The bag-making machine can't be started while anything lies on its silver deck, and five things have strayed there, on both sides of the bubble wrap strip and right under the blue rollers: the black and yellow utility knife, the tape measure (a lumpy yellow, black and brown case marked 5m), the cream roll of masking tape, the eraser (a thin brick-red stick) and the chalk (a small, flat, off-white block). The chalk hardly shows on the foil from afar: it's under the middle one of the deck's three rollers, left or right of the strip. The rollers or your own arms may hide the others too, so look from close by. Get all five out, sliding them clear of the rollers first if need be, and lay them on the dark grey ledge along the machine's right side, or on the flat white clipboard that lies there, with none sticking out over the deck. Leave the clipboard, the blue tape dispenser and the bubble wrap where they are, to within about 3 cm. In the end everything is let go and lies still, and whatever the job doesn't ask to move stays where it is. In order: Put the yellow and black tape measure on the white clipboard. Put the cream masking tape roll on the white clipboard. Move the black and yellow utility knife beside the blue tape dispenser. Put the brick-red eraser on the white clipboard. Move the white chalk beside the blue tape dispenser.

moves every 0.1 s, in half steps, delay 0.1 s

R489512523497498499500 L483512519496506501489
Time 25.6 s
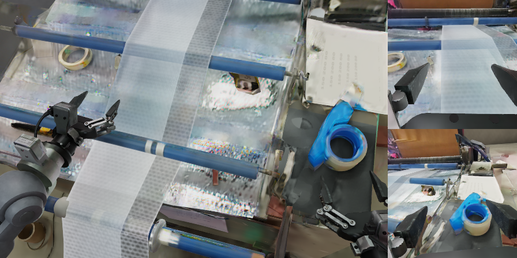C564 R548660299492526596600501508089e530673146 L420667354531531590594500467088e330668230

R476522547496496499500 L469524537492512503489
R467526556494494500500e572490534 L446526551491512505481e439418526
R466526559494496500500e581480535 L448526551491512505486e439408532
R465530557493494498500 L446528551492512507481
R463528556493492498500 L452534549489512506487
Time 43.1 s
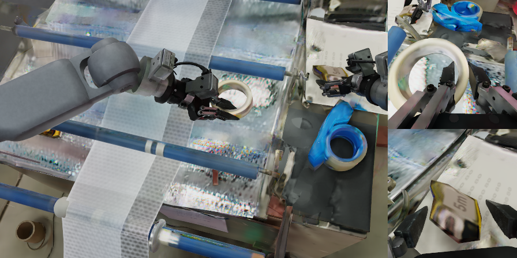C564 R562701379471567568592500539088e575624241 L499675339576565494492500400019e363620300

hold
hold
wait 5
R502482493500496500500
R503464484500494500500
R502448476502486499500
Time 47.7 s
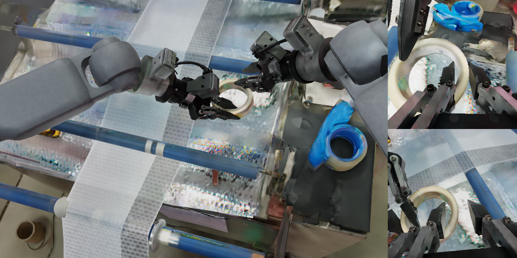C564 R501667360439570537552500585036e574606245 L500675339576565494492500400019e364620300

R490530497
R490526495
R489520493
R490518495
R489518498
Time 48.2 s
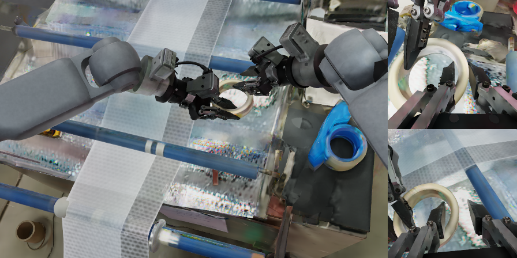C564 R500672360439570538553500585036e573608246 L500675339576565494492500400019e364620300

R489518498e497492503
R489518498e497490503
R497512497
R497504497500500500464
R497500499501500502464
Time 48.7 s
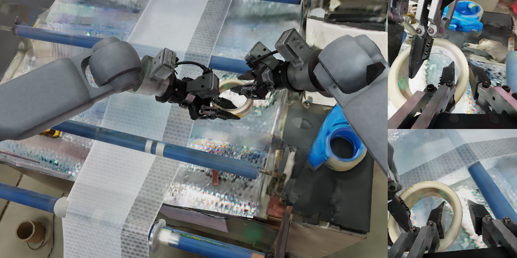C564 R498675360439570537553500585025e573607246 L500675339576565494492500400019e364620300

R497500499501500502476
R497500499500500500484
R499502498500500500484
R499502498500500500484
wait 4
L500498500500500500518
L500498500500500500518
L500498500500500500515
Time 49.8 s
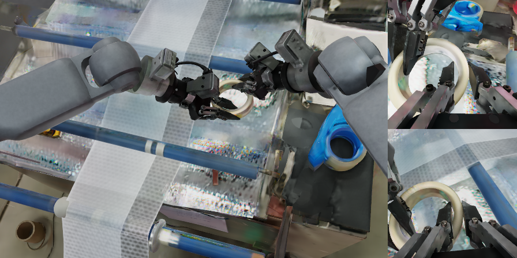C564 R498675359439570537553500585017e573607246 L500675339576565494492500400030e364620300

L500500500500500500506
hold
hold
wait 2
L489482498
L479464495
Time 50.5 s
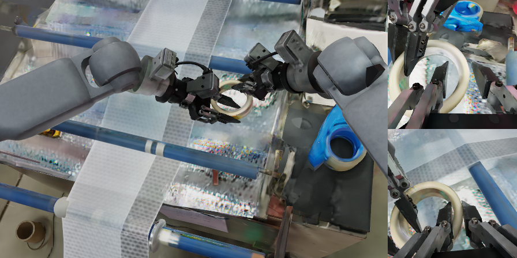C564 R498675359439570537553500585017e573607246 L499674338576565493492499400035e362619300

L464450494502498499500
L454450491501496497500
R520498508500508500490 L443460491501494497500e441464472
R540496517500516500490 L436470493501494497500e437464467
R559496521498522501490e509490484 L428488496502494499500
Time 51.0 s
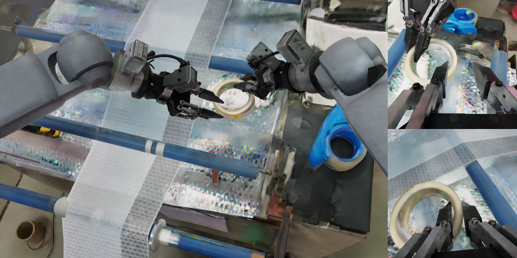C564 R502675361442570541557500582017e574607245 L487663337578563497496500400035e351614294

R564496524498524501490e509492484 L427498497502492499500
R573496527499526498490 L428502494501492497500
R572496527498526501490 L430504493501492497500
R569494526499526503490 L428512494499492498500e444492452
R571498525498526501490 L428514496500492500500e448490451
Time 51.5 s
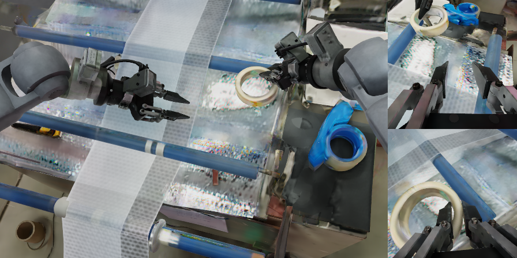C564 R519674368452570552574501567017e576607241 L469662337579561503503501400035e335612283

R571500525498526501490 L427514499500490500500
R569500526498526501490 L428510496501492497500
R569502526498526501490 L427516497499492498500
R569502526498526501490e499488498 L428518494500492500500
R570502524499526503490e498486501 L428518496500492500500
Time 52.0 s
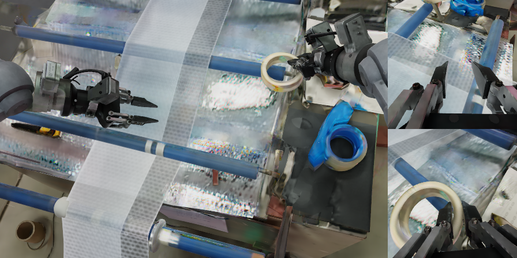C564 R536674375464571561588503548017e577607240 L450665337579560510511502401035e324612269

R573502525500524500490 L430516493499492498500
R572502527499524498490 L428518496499490498500
R571504525497526499490 L428518494499490498500
R565508526498526501490 L428518494500490500500
R565510526499526503490 L426518495500490500500
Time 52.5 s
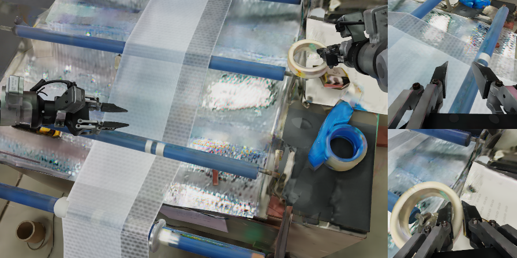C564 R555675381480572567596503526017e576606241 L432668337579559517520502402035e315612255

R566516525498526501490e490492519 L428518494499492498500
R566518525500524500490e487490522 L428520494498490501500
R568520524499524498490 L427518497498488501500
R569520526499526498490 L427516497498490501500
R565526526497524499490 L426518495498490501500
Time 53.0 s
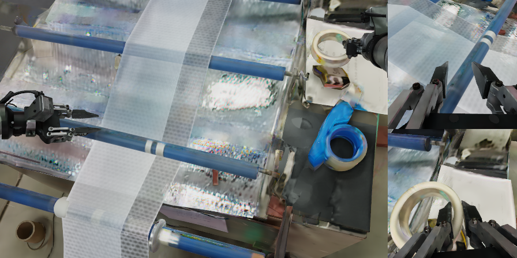C564 R572679388496572570600503503017e573607246 L414670336578558524528502404035e310612241

R562530524498524501490 L425518499498488501500
R564532524500526500490 L423520498498486501500
R561534523499524498490e474512535 L425518497498486501500
R554542521501522497490e472514535 L424520496499486503500
R558546519501522496490 L425518497499488503500
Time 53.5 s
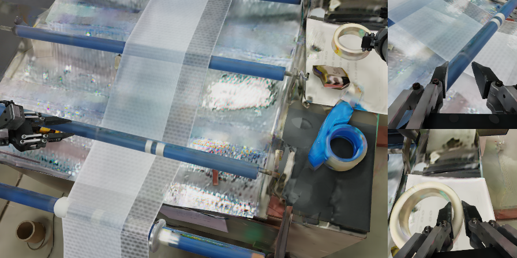C564 R587686395511571570598502482017e568612254 L395674336574559532538502408035e308611230

R546562511501518497490 L424520496498488501509
R535570509501514497490 L423522498498486501509
R520570501499510498490 L423526498496486501516
R509558501 L425524499496488501512
R502534499500502500518 L424526502498488501517e500482483
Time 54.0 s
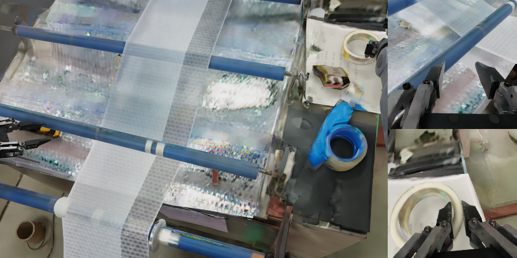C564 R595701397520570568596500472018e562618260 L376678335571559539548501412053e307609221

R501514497500502500518 L423530504499486503512e500482487
R500502500500500500516 L422534507497486503517
R497504499501500502506 L426530507498488501512
R499504498 L427534509498488501517
R499504498 L425538510496486501512
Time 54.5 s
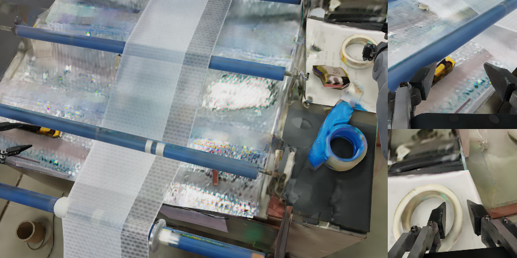C564 R596701397521570569596500471035e561620260 L360684338566560545556501417074e307608220

R497504499 L428540513496488501507
R497504499 L435538515497490503500
Re496490506 L458526509499492503500
Re496488506 L467522508498494501500
R503496501 L467526508498494501500
